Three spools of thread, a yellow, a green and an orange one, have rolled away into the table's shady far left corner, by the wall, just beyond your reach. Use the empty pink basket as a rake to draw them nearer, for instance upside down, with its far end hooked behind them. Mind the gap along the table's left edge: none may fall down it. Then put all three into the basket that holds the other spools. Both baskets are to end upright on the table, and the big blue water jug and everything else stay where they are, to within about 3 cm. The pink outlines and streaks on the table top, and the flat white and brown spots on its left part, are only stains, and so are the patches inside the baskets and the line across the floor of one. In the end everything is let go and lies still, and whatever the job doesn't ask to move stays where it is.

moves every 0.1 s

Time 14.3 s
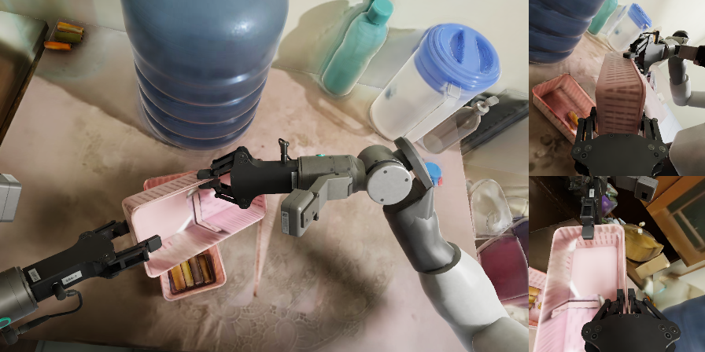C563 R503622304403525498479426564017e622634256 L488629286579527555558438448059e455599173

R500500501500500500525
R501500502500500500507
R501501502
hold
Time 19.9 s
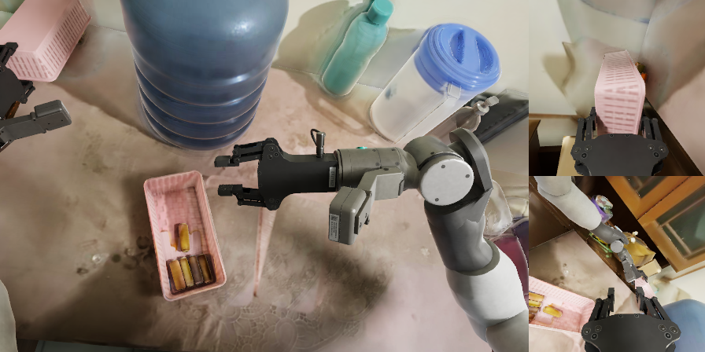C563 R509604298403525498479426564033e627630259 L416652372507517598516597482059e450625238

hold
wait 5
L500501502
L500502503
L500502503
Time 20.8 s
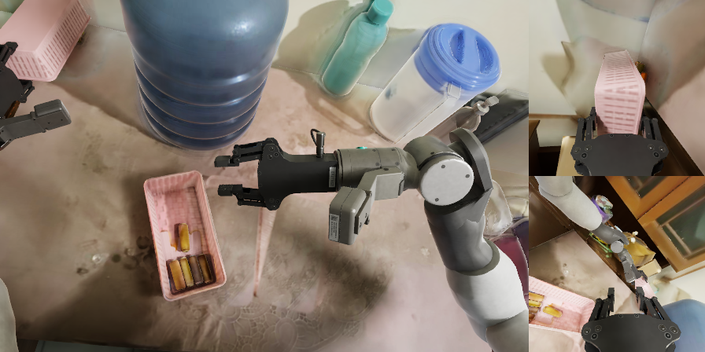C563 R509604298403525498479426564033e627630259 L416653372507518598516597481059e450625239

L500503502
L500503502
L500503502
L501502503
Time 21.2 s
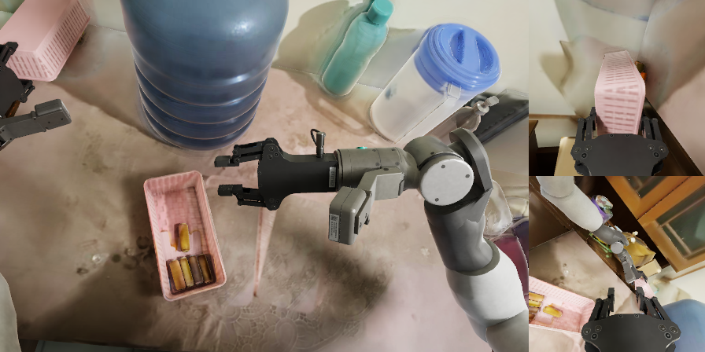C563 R509604298403525498479426564033e627630259 L415653373507518598516597481059e450624241

L501503503
L501503503
L501504503
L501503503
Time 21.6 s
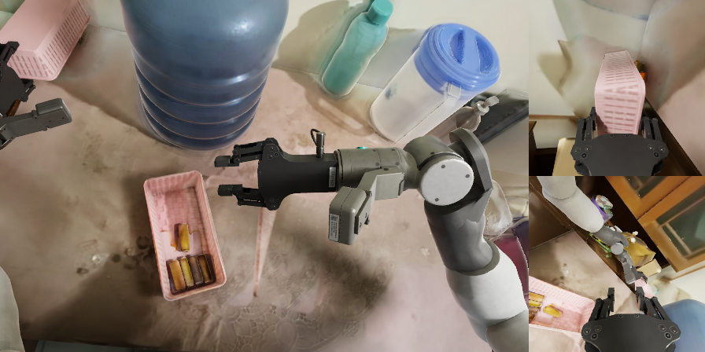C563 R509604298403525498479426564033e627630259 L415654374507518598516597481059e450624242

L502503503
L502503503
L502503503
L501503503
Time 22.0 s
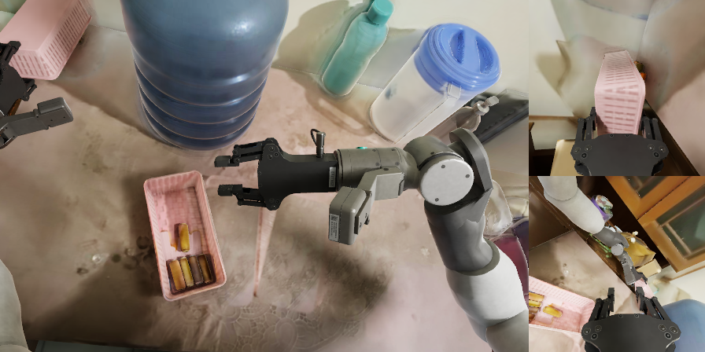C563 R509604298403525498479426564033e627630259 L415655375507518598516597481059e451624244

L501502504
L502502504
L502501504
L502501504
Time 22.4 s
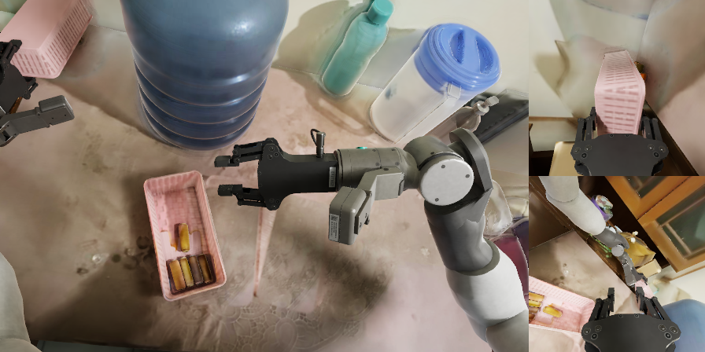C563 R509604298403525498479426564033e627630259 L415655376507518598516597481059e451624245

L502501504
L500500500
L500500500
L500500499
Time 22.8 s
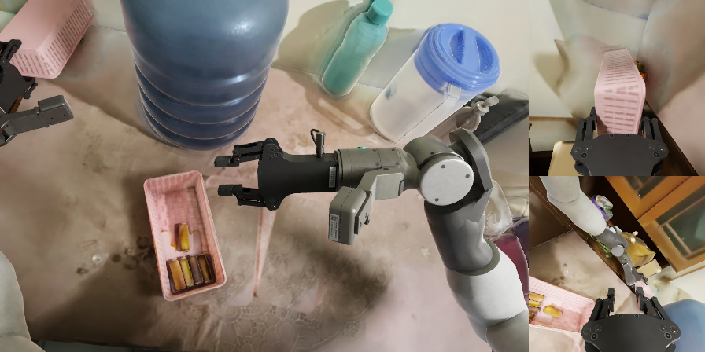C563 R509604298403525498479426564033e627630259 L415656377507518598516597481059e451623246

hold
hold
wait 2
L500502500
L500503500
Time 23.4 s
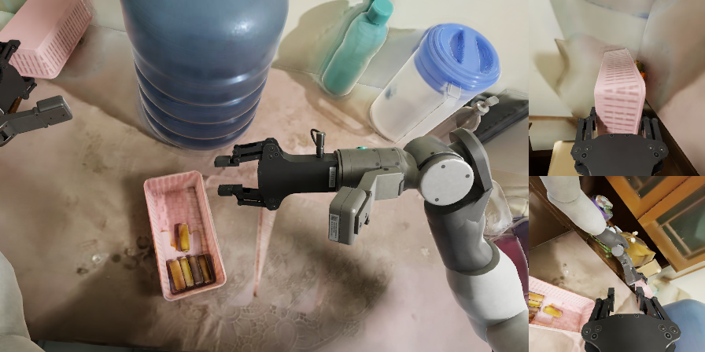C563 R509604298403525498479426564033e627630259 L415656376507518598516597481059e451623246

L500504500
L501504500
L501504500
L502504500
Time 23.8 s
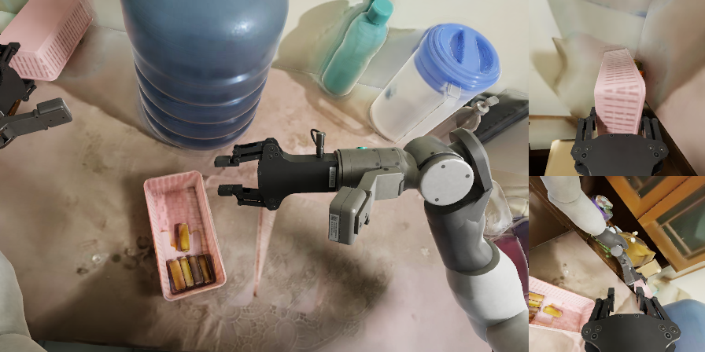C563 R509604298403525498479426564033e627630259 L414657376507518598516597481059e451623247

L502504501
L502505501
L502505501
L502505501
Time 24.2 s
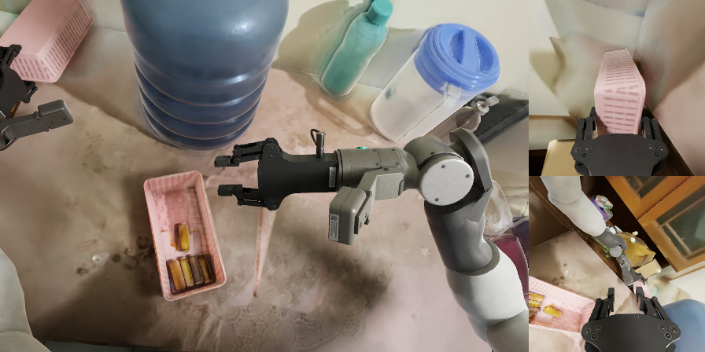C563 R509604298403525498479426564033e627630259 L414659376507518598516597481059e451623247

L502504501
L502504501
L502505501
L502505501
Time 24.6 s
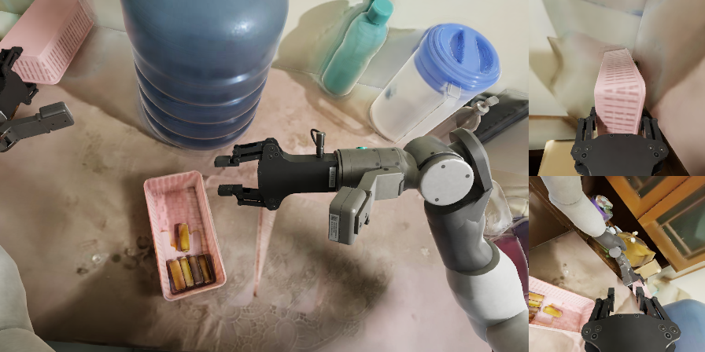C563 R509604298403525498479426564033e627630259 L414660376507518598516597481059e452623248

L502505501
L502504501
L502505501
L502504501
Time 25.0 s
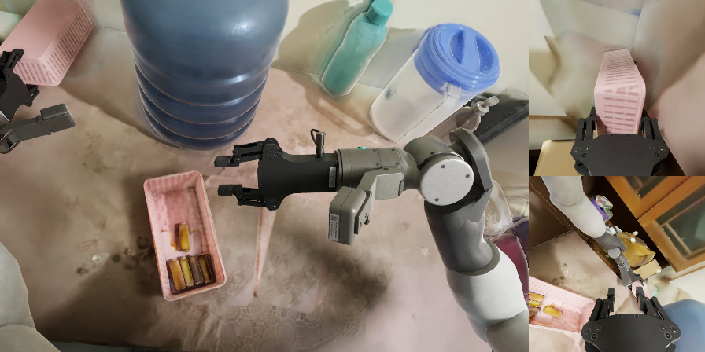C563 R509604298403525498479426564033e627630259 L414662376507518598516597481059e452623249

L502505501
L502504501
L502505501
L502505500
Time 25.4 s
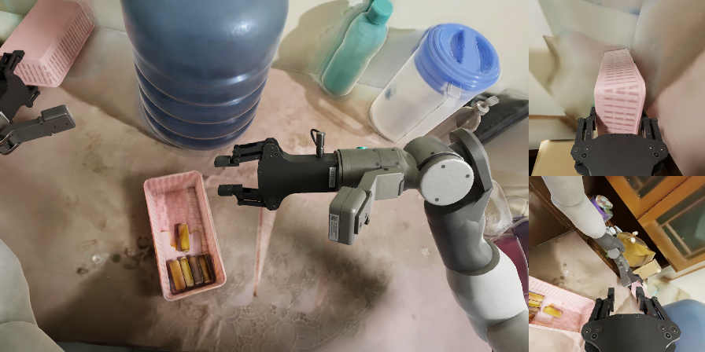C563 R509604298403525498479426564033e627630259 L414662376507517598516597482059e452622250

L503506500
L503507500
L503508500
L503509500
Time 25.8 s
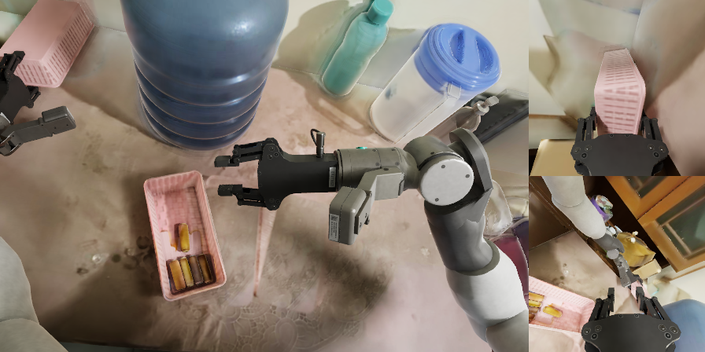C563 R509604298403525498479426564033e627630259 L414663376507516598516597483059e452622251

L503509500
L500500500500500500490
hold
hold
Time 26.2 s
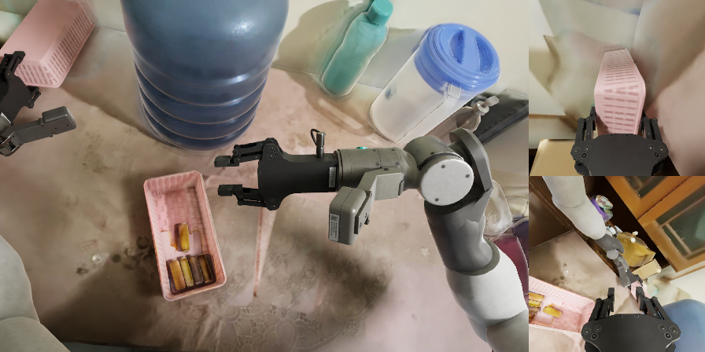C563 R509604298403525498479426564033e627630259 L414663376507516599516597483059e452622251

hold
hold
L501500496499500502490
L502498493499501503490
L503499489499501504490
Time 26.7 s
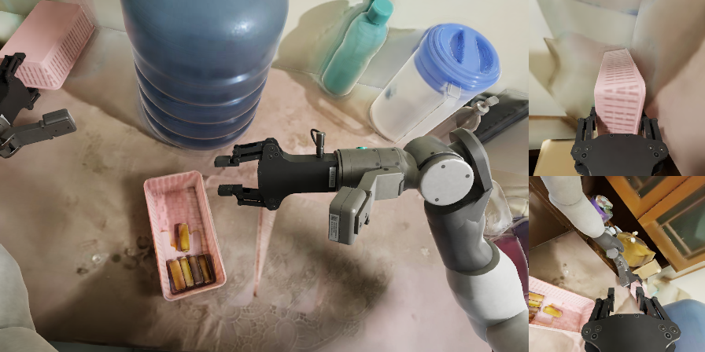C563 R509604298403525498479426564033e627630259 L414663375507517598513598482059e452623247

L504499488499500504490
L506500488500499503490
L507501488500499503490
L509501489500499503490
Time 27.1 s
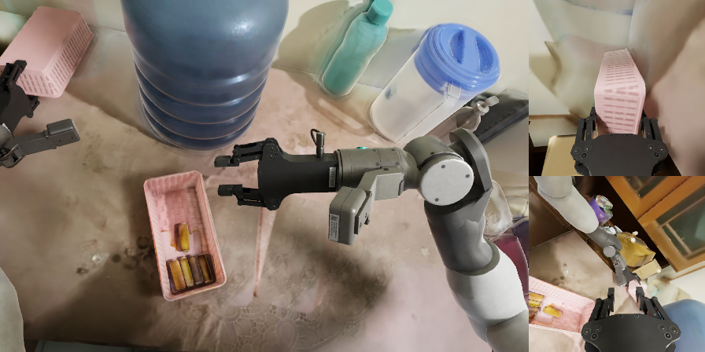C563 R509604298403525498479426564033e627630259 L416662370504518598509598482059e451626239

L510501489500499503490
L511501490
L513501491500499501490
L514501492500499502490
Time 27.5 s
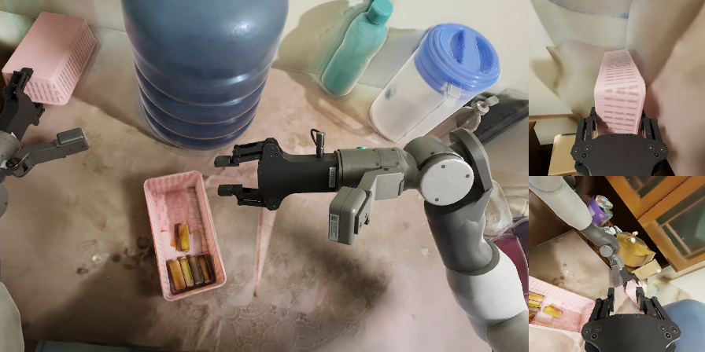C563 R509604298403525498479426564033e627630259 L420663366502518598506598482059e452628232

L515501491
L509501495
L508501495500499500490
L511501493500499501490
